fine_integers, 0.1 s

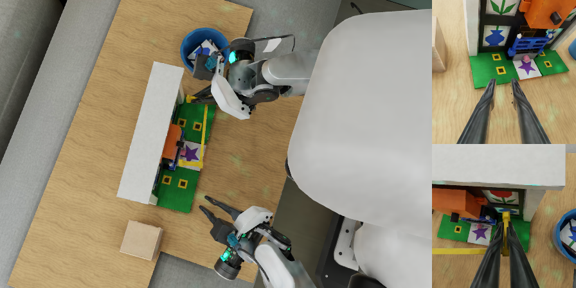R 309 -76 152, 70 28 -65, 25 -96 -14, 4. L 232 86 94, 88 -28 -39, -19 -95 26, 18. Camera 202 130 955, 6 -17 -98, -94 -34 0
30946,-7624,15179,-26490,-2536,-11653,371,23209,8603,9368,23785,-271,15005,1782

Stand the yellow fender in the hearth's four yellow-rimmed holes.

30853,-7284,13676,-26711,-2331,-11863,0,22475,9653,10101,23592,-807,15292,1730
